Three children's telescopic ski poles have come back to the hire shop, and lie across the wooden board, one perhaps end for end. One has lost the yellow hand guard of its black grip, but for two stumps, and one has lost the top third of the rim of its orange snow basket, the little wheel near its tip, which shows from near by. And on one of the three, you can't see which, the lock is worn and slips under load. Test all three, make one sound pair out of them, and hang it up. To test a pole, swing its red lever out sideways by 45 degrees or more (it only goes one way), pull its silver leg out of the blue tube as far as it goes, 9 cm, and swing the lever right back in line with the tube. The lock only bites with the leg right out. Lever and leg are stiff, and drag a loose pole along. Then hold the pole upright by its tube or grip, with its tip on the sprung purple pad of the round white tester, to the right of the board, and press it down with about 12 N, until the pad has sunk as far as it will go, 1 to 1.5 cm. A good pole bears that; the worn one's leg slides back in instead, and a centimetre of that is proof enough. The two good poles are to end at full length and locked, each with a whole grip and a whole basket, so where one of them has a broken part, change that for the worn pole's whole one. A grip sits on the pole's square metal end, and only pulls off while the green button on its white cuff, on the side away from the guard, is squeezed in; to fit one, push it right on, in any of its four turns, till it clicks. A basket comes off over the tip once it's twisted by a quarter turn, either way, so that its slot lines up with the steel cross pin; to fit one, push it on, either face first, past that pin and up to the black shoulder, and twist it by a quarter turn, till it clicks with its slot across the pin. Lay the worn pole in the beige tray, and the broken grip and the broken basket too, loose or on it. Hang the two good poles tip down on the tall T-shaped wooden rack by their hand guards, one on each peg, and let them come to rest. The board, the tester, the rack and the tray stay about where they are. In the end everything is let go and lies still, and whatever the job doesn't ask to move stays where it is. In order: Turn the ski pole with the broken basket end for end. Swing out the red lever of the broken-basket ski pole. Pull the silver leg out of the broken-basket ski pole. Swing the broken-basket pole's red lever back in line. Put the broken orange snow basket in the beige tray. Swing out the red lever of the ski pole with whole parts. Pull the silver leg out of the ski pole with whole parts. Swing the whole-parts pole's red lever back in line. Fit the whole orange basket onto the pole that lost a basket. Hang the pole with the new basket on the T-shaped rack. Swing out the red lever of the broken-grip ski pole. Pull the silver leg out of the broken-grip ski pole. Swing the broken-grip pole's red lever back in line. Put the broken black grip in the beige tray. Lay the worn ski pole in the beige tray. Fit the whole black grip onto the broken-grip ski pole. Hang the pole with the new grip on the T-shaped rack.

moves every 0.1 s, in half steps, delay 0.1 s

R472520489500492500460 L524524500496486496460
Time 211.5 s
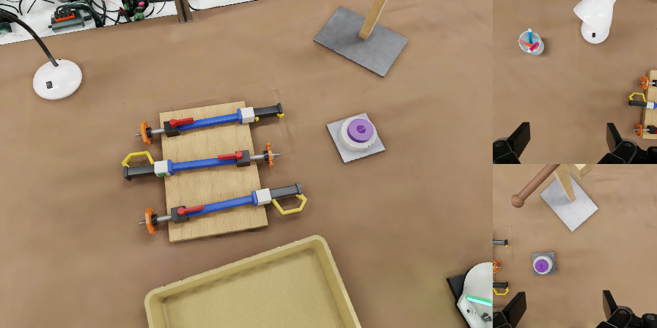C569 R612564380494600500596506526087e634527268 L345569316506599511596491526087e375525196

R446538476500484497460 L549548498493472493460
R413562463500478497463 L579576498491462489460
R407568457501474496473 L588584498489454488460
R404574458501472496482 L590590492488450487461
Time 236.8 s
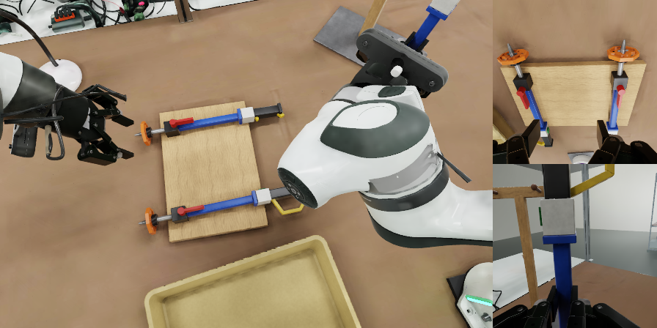C569 R572603347562512577578502437018e616527252 L439644317548587507485501599073e384530211

R470446489491508513490 L434508487510502447500
R457468486488510516490 L433508488510502450500
R432492480482514527490 L436508491508500449500
R416502477478516534490 L434510493508500449500
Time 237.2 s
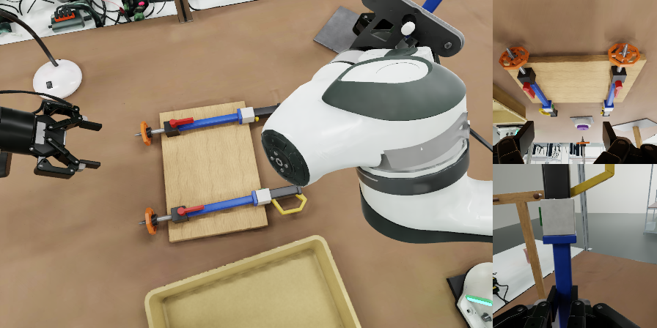C569 R565594345563526573574507433018e619526251 L425646315576564511485501599080e376531213

R399524475474518541490 L433510491508500449500
R399542475474520541490 L434508493510500450500
R399564475473520543490 L436508494510500453500
R395570474473520543490 L437506495509500454500
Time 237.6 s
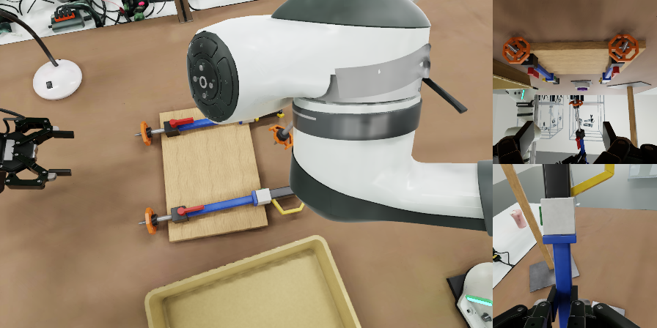C569 R547599340560553560563514424018e610529253 L412648313593535513485501599080e365537223

R396574472473518546490 L449504497508500461500
R398578473474518544490 L459504498507500468500
R401584473473518543490 L473500497504502480500
R402586472474518541490 L479498500502502486500
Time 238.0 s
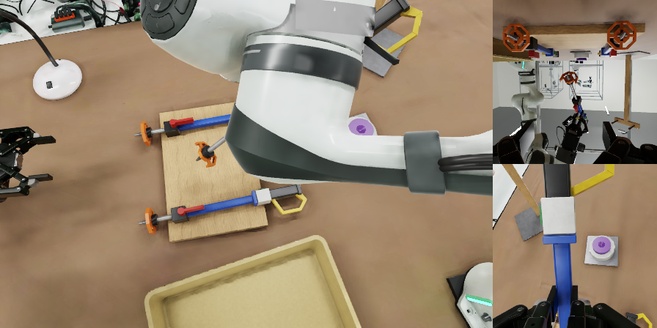C569 R522617334542583536545516412018e599535258 L401650311599505515485501599080e351550233

R401586473475518540490 L489498501502500494500
R403586473477516541490
R402582475476516543490
R402578475476516543490
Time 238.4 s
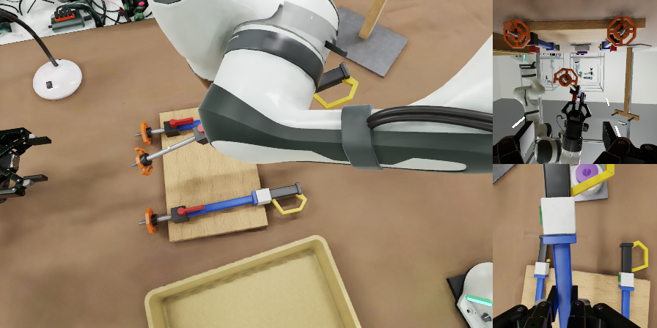C569 R501636328517597516528511405018e593540264 L398650311599500514486501599080e348553234

R416560477477514535490
R426546477481512531490
R450526485486510522490
R464516489491506516490
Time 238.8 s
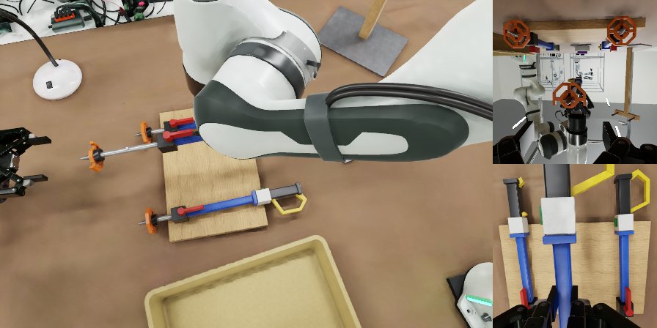C569 R484648324493600501516502401018e589544268 L399650311599500514486500599080e348553234

R484506494496502507490
R494500498
R503498497
R503498497
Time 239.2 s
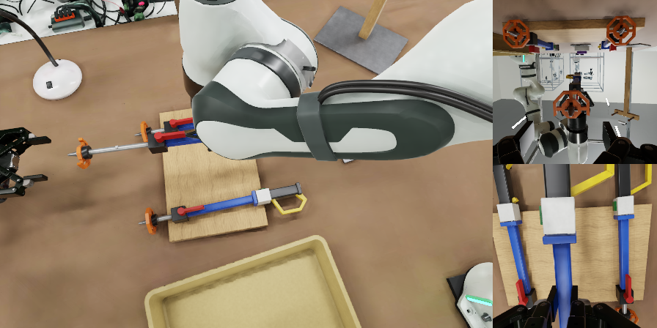C569 R480649323488599499514501401018e588545269 L398650311599500514486500599080e348553234

R503498497
hold
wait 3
L529500504499500499500
L557502505496498496500
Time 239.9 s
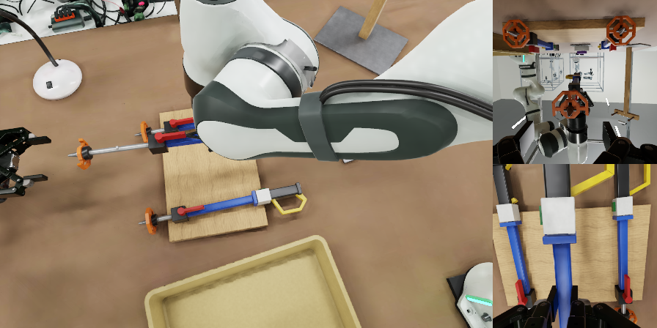C569 R480649323488599499514500401018e589545269 L399650311599500515485500599080e348553234

L573504508
L567504509
L543498509
L533500505
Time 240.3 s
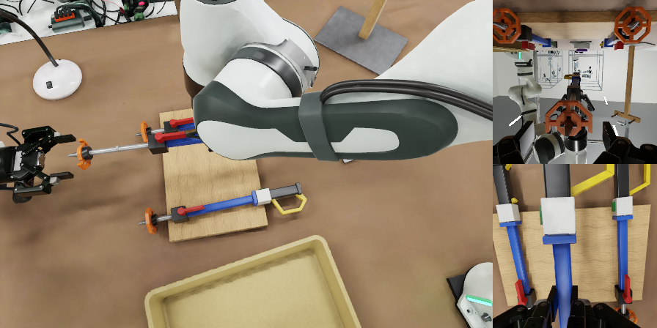C569 R481649323488599499514500401018e589545269 L412650313599499515485502599080e352552236

L516500503500500500460
L507500501500500500460
L501500501500500500460
L500500500500500500460
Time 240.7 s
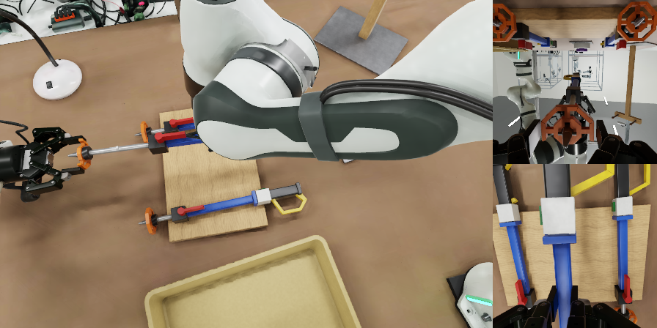C569 R481649323488599499514500401018e589545269 L416650313599499515485502599063e353552236

L500500500500500500460
L500500500500500500460
L500500500546500506460
L500500500590498513490
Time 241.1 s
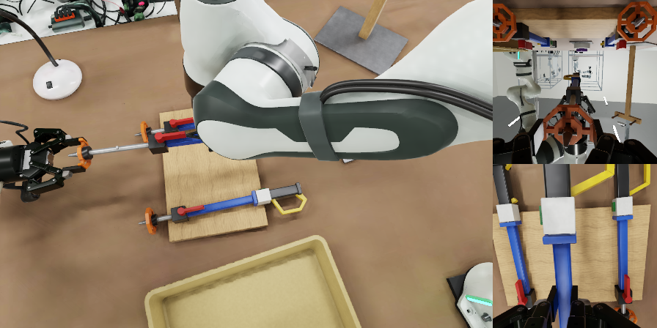C569 R481649323488599499514500401018e589545269 L416650313599499515485495599059e353552236

L500502500601498515490
L500502500603500517490
L501502499603500517490
L501502499603500514490
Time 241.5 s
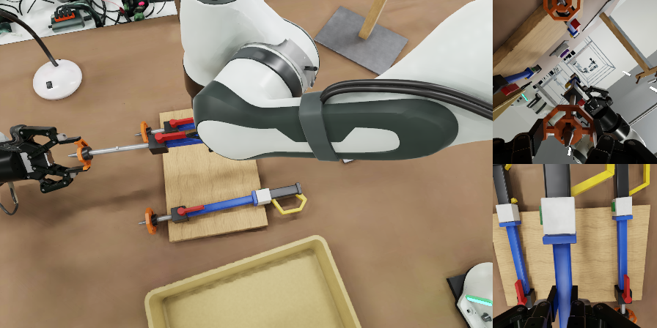C569 R481649323488599498515500401018e589545269 L416650314599499515489427568059e353552236

L501502499603498514490
L501504499604498515490
L501504499560500511490
L503502497516500503490
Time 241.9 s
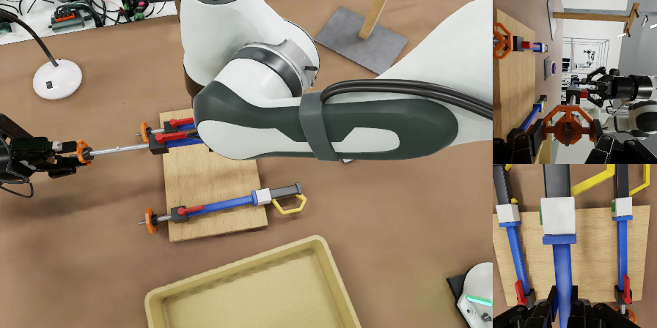C569 R481649323488599498515500401018e589545269 L416650314599498516498400504059e352552235

L487502497
L476502494
L455502490
L446500489
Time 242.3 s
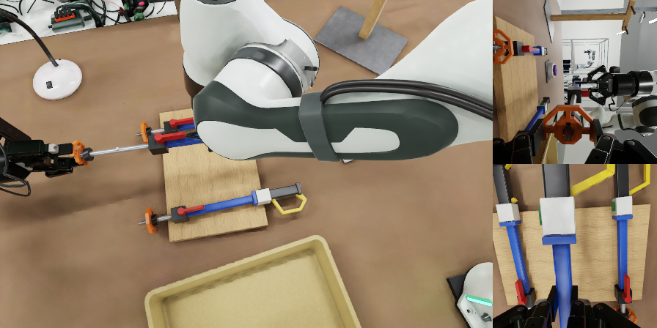C569 R480649323488599499514500401018e589545269 L412650313599499516499400500059e350552235

L453500493
L464500495
L486502498
L496502499
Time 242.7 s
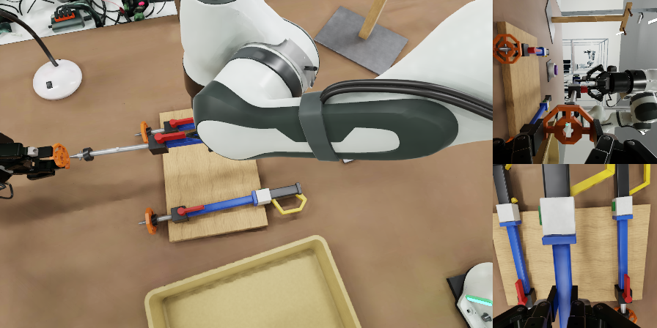C569 R480649323488599499514500401018e589545269 L404650312599499516499400500059e348552233

hold
hold
hold
hold
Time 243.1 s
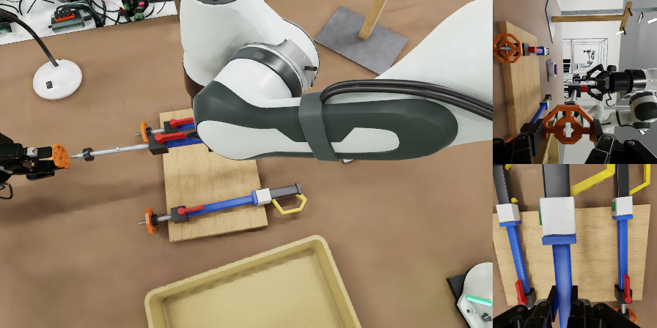C569 R480649323488599499514500401018e589545269 L403650311599499516499400500059e347553233

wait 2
R500530500 L488500495
R500560500 L478500489499500504490
R499594501 L492502479496500510490
R496602499499500504490 L518500473497498516490
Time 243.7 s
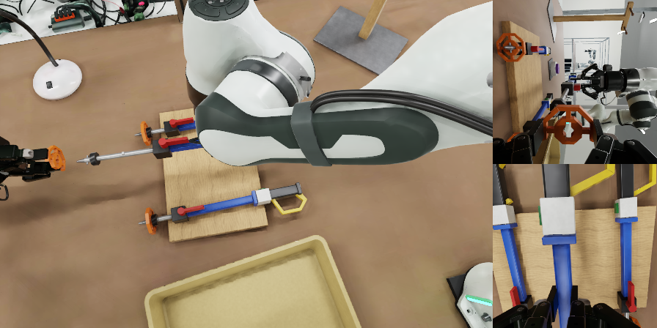C569 R481658323489599499515500401018e587548270 L401651310599501515500400501059e348551232

R497586497 L565502456493496529490
R497570500 L589504442491494540490
R499556499 L605504430490494547490
R497552497 L605504430489494549490
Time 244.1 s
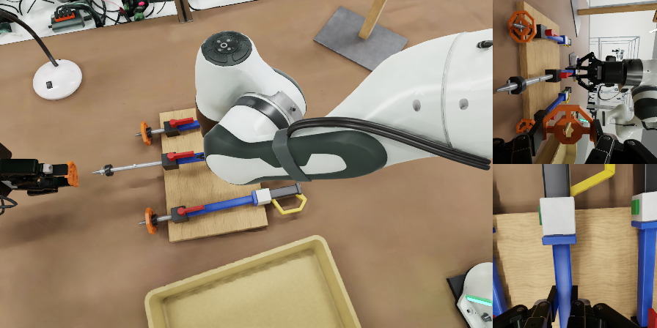C569 R481675323488599498515500401018e581554273 L414652300596523516523403506059e361539221

R496544499 L604510432487494548490
R497534500 L602508430489494549490
R497514500 L601506429490494547490
L601506429490492547490
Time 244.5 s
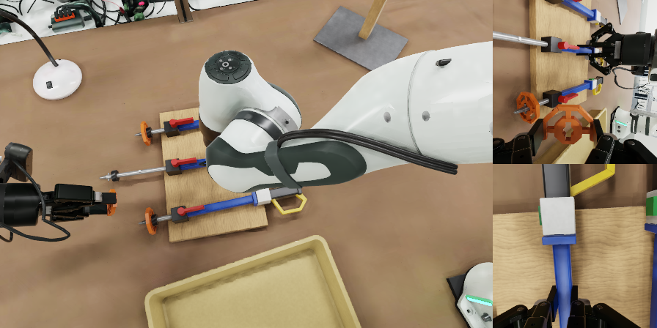C569 R481684323488599498515500401018e579558274 L436653286581556515554417515059e382526199

L599508430489492549490
L598508432489494549490
L597506433489494549490
L592508435489494549490
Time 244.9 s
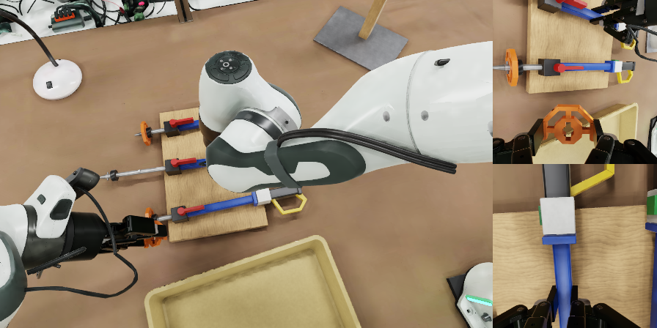C569 R481684323487599498515500401018e579558274 L458654270557581512578442523059e393525180

L584508441490496545490
L564506455494496534490
L567504458494496534490
L545504470494496524490
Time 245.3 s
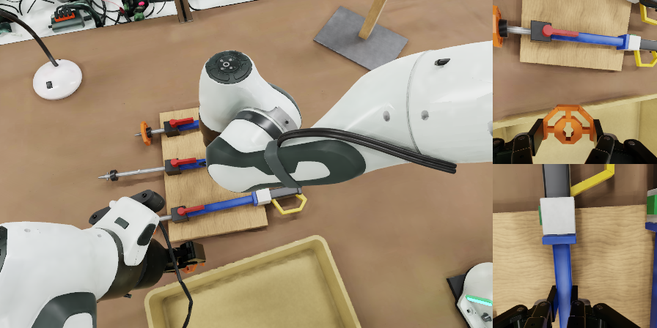C569 R480684323487599498515500401018e579558274 L473656259534594507590466528059e398526177

L551506470493496526490
L529510480497496519490
L537516471494498522490
L530506481495498517490
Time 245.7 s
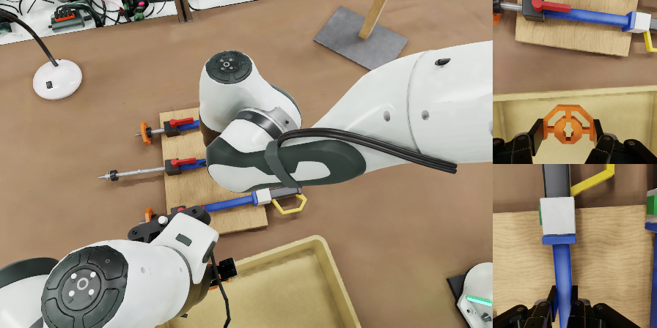C569 R481684323487599498515500401018e579558274 L483657252517598504594482530059e399527184

L543496482497498513490
L531508493499498510490
L526538477497498519490e507532600
L528556477498498517490
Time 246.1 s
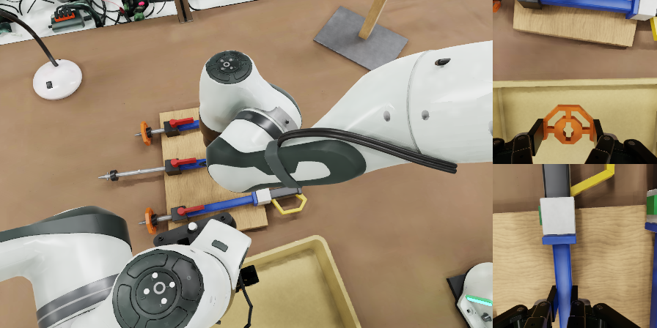C569 R481684323487599498515500401018e579558274 L489659248507600501594493532059e393529206

L529560486499498513490
L509586502
L500600503
L503594500
